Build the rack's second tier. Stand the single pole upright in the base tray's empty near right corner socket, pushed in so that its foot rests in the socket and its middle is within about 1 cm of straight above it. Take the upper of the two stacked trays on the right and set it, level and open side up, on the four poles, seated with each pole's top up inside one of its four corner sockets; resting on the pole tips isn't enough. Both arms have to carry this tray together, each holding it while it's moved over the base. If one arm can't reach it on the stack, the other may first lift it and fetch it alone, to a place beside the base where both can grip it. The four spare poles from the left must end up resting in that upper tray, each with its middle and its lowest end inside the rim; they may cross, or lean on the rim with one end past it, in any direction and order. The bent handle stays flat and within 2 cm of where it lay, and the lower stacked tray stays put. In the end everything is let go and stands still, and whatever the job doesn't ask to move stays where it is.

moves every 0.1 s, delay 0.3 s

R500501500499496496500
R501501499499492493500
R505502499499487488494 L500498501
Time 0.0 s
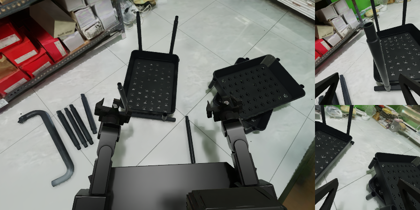C565 R578662335500534594594469511100e601658216 L458661330497534594595531492099e441658211

R507504499498483484494
R507507499497482483493
R506506501498483483500
R505504502499483483494
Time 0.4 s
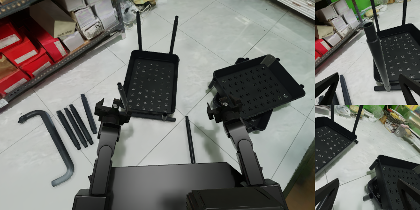C565 R577662334490536593587458525095e608655217 L458661330497534594595531492099e441658211

R505504501498482483500
R507505501497482483493
R509504503499483483495
R508504502499483483494
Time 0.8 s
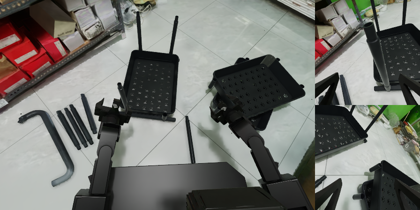C565 R577665333475542587566442547086e623646222 L458661330497534594595531492099e441658211

R507506500497483483500
R508505501498483483494
R509504503499483483500
R508505501498483483493
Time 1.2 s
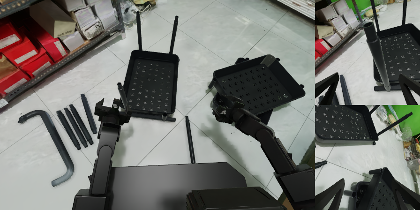C565 R578667333463551578537431563077e634636229 L458661330497534594595531492099e441658211

R508505501498483483495
R506508499498483483495
R503512497498484483500
R496519492497483483500
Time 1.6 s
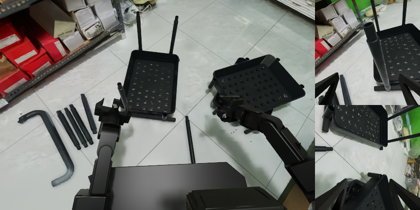C565 R579669333456561566502428569068e641627238 L458661330497534594595531492099e441658211

R492523489497483484500
R490524488498483484500
R490526487497483484500
R487526486497482485500
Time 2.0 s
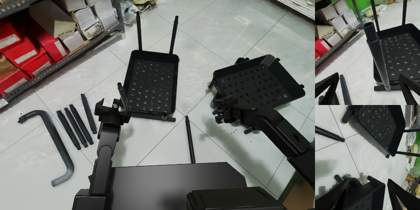C565 R577675330457573554468432566064e642621247 L458661330497534594595531492099e441658211

R486526488498482485500
R482527487497482485500
R477527487496482486500
R478526487497481486500
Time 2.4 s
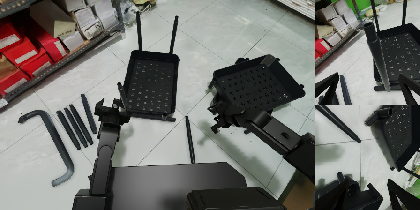C565 R574685325464583542437445555064e640618255 L458661330497534594595531492099e441658211

R481526488497481485500
R482527486497482485500
R480526488498482485500
R481527486497481485500
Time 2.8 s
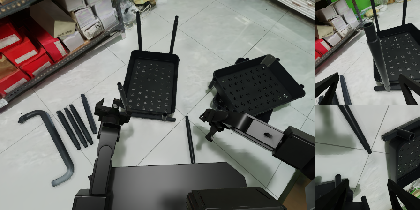C565 R568695319475591531414464537064e634618265 L458661330497534594595531492099e441658211

R481526488497481485500
R486522490497485487500
R488518493498488489500
R494513496499491492500
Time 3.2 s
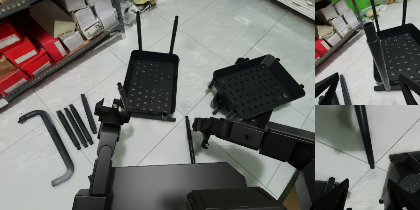C565 R562706313489596524402485513064e624620276 L458661330497534594595531492099e441658211

R495509498500494495500
R498503502501497497500
R497501502
R498499503
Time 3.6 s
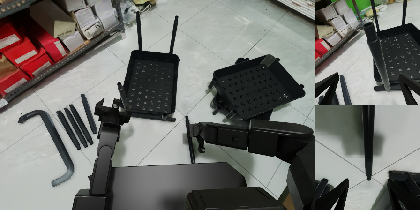C565 R558712310498598520400499498064e614621282 L458661330497534594595531492099e441658211

R498499503
R498499503
R498499503
R498500502
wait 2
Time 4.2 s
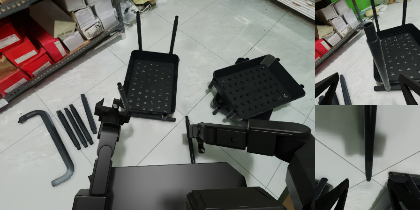C565 R558713310499598521400500497064e613621283 L458661330497534594595531492099e441658211

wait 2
R500513503
R499526506
R502541506
R504550502
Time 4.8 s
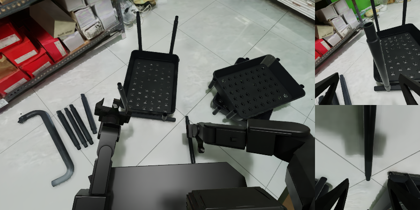C565 R557713310499598521400500496064e612621283 L458661330497534594595531492099e441658211

R508546496497501497500
R509536497498502497500
R507525500
R505521498
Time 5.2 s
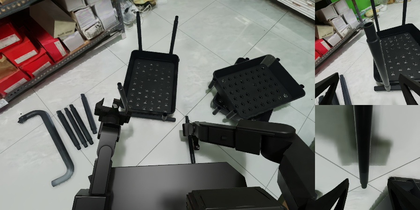C565 R555726315497597522400499495064e605626284 L458661330497534594595531492099e440658211

R503516494
R503513494
R502509493
R501506492
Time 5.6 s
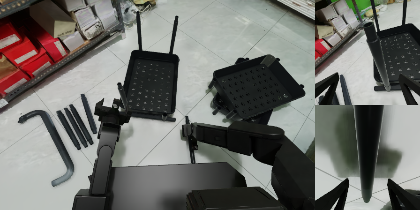C565 R557734317500597522400500496064e600630283 L458661330497534594595531492099e440658211

R499505491
R499505491
R499505491
R499505491
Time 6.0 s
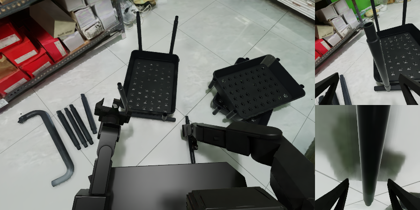C565 R557736318500597522400501496064e598631283 L458661330497534594595531492099e440658211

R499504493
R499501498
hold
hold
R499500500500500501460
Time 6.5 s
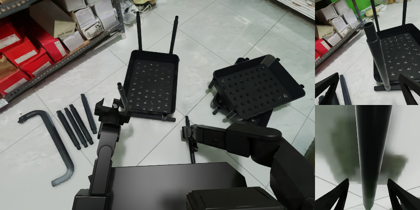C565 R557737316500598521400501496064e598631282 L458661330497534594595531492099e440658211

R499500500500500501460
R500500500500500500460
R501500500500500500473
R500500500500500500477
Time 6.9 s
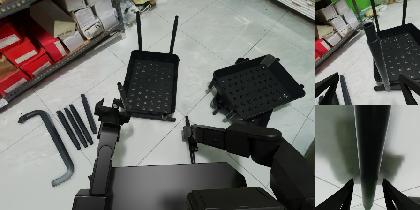C565 R557737316500598521400501496038e598631282 L458661330497534594595531492099e440658211

R501500500500500500477
R500500500500500500477
R501496514
R501493528
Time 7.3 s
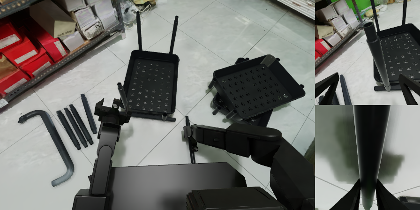C565 R557737316500598521400501496024e598631282 L458661330497534594595531492099e440658211

R500474535500502501490
R500455537500503501490
R491450529498507509490
R490457517495512513490
R495467507492514513490
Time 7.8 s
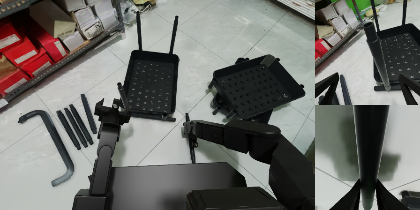C565 R556733322500598518400500497024e597629285 L458661330497534594595531492099e440658211

R492469506492514514490
R491468509493514514490
R492466510493514514490
R493466511494514514490
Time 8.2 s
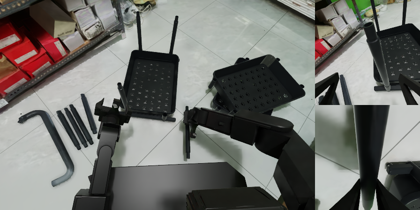C565 R551719326486599509402485514024e603622288 L458661330497534594595531492099e440658211

R493465512494514514490
R492466510493514514490
R492467509493514513490
R492469508493514513490
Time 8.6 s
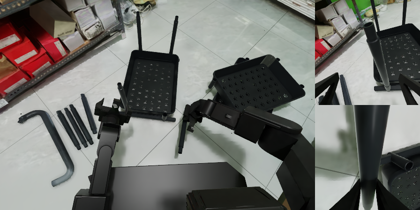C565 R546708327468595501412470536024e608621286 L458661330497534594595531492099e440658211

R492472507493513514490
R493479504492513514490
R495484503491514513490
R496487504491515513490
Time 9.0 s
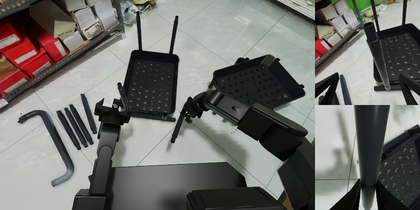C565 R540696331451587498427460556024e611621285 L458661330497534594595531492099e440658211

R494488506492515514490
R493490505491515513490
R491491504490514513490
R486489505491514515490
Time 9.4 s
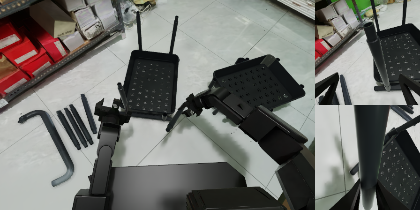C565 R536689331435576499448456573024e612624281 L458661330497534594595531492099e440658211

R485490505491514515490
R487492504491514515490
R487493504490514514490
R487492504490513514490
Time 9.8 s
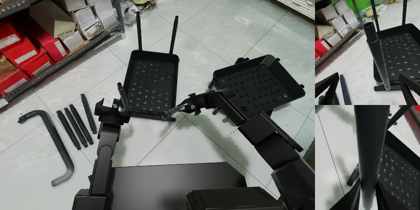C565 R532685333422563504472459587024e612630275 L458661330497534594595531492099e440658211

R486491505491513515490
R487493505491514515490
R488495504491514515490
R487496504491514515490
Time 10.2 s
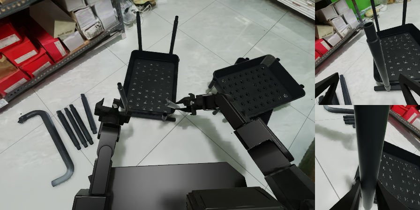C565 R527682335414549513497469595024e608638269 L458661330497534594595531492099e440658211

R487496505491514515490
R487496505491514516490
R487497504491514515490
R491506502493509511490
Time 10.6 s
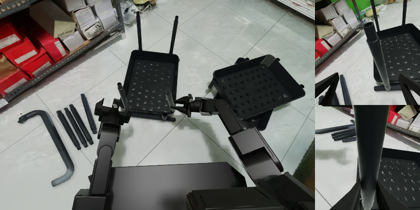C565 R523680336409534525521483596024e603646262 L458661330497534594595531492099e440658211

R493512501496505507490
R499514503497503502490
R499512500
R498506500
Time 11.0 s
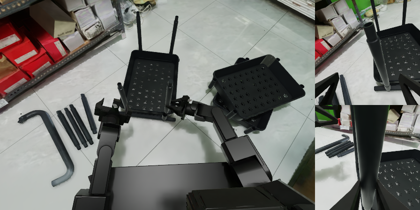C565 R518680337410522537537498593024e596651256 L458661330497534594595531492099e440658211

R497502500
R496499501
R496499501
R496499500
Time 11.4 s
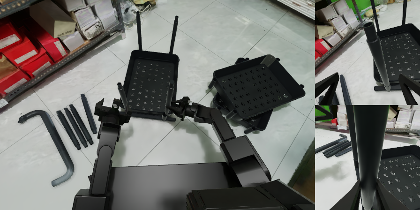C565 R519684338410522538539500592024e596652256 L458661330497534594595531492099e440658211

R496499500
R496499500
R497499500
hold
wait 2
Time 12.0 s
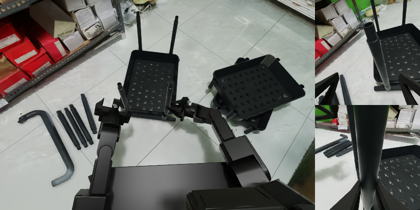C565 R518684337410522538539501592024e595652256 L458661330497534594595531492099e440658211

R500506502501500502490
R500512504502500503490
R501515504
R501508504
R500502503
R500501503
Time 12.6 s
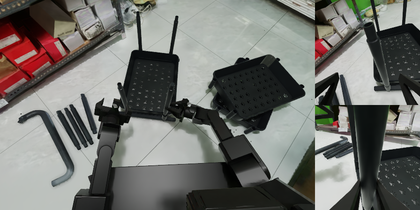C565 R518687337409518538539501592024e595651257 L458661330497534594595531492099e440658211

R500500503
R500499503
R500498503
R499497503
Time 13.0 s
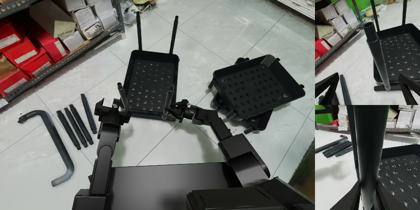C565 R518689337409519538539501592024e595651258 L458661330497534594595531492099e440658211

R499497503
R500498502
hold
hold
hold
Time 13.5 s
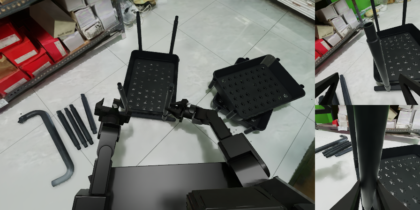C565 R518689338409519538539501592024e594650259 L458661330497534594595531492099e440658211

R501502499
R502505498
R502507498499500499490
R502510498498500497490
R502506499
R501506499498500499490
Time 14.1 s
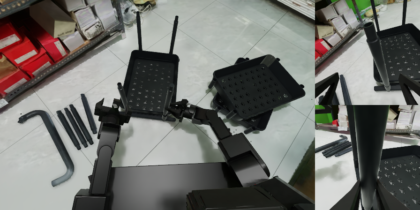C565 R518689338409518538539500592024e594650259 L458661330497534594595531492099e440658211

R502507499497500498490
R501506499
R501505500498500499490
R500508501497500498490
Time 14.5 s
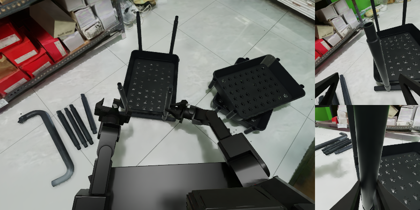C565 R519692337410522538539501592024e594650259 L458661330497534594595531492099e440658211

R501507500497500499490
R501507499
R501508499
R501508498
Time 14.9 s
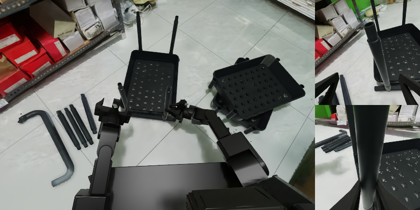C565 R518694338410525537539502592024e594650260 L458661330497534594595531492099e440658211

R500506498
R499506499
R498506500
R498505501
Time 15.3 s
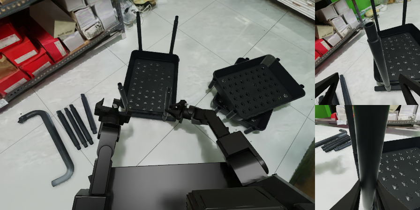C565 R519695338410525537539503592024e593649261 L458661330497534594595531492099e440658211

R498504501
R499504501
R500504499501500501490
R500504498503500502490
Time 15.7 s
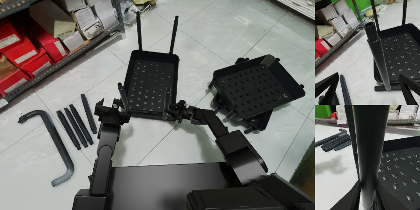C565 R518697338410525537539503592024e593649262 L458661330497534594595531492099e440658211

R501506497502500502490
R502506497502500502490
R503507497
R503508497501500501490
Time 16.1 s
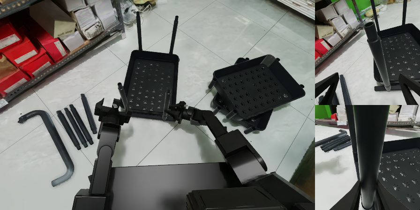C565 R518698338410522537539501592024e592649263 L458661330497534594595531492099e440658211

R503508498
R502509498
R501507499
R501507498
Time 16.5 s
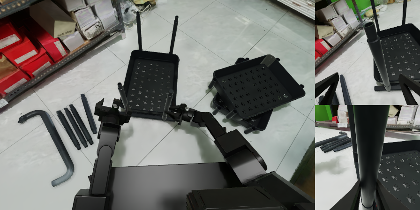C565 R519699337409518538538500592024e592648264 L458661330497534594595531492099e440658211

R501507497
R501507497
R501507497
R501506497
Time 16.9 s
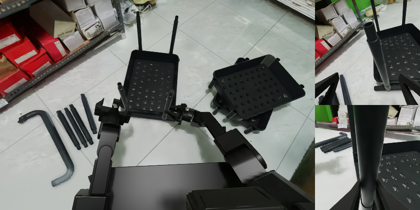C565 R519700338409517538538500592024e592648265 L458661330497534594595531492099e440658211

R501507497
R501506497
R500506498497501496490
R499505498496501495490
R501503499498501498533
R504504497499501500533
R504503497499501501528
R503503496499501501508
R504503497
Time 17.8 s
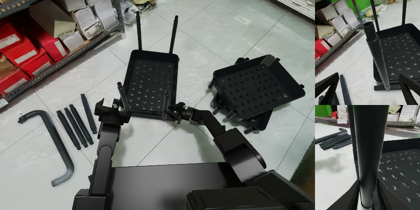C565 R517700339410523537537499593038e591648265 L458661330497534594595531492099e440658211

R503503497
R503501499
R515495495
R526489489
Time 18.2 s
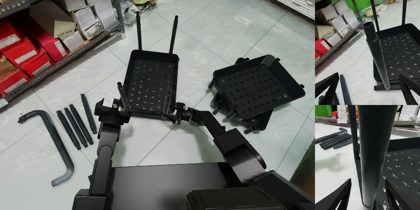C565 R517701338410523537538499593056e592648264 L458661330497534594595531492099e440658211

R546480487499503497500
R561473492497507494500
R555468502498509492500
R543470508497509491500
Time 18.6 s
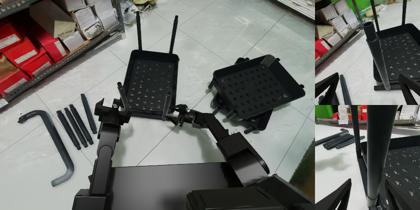C565 R523700334410525537539503592056e595650259 L458661330497534594595531492099e440658211

R534470511497509492500
R536473511496510491500
R544476510494511490500
R546476510494511489500
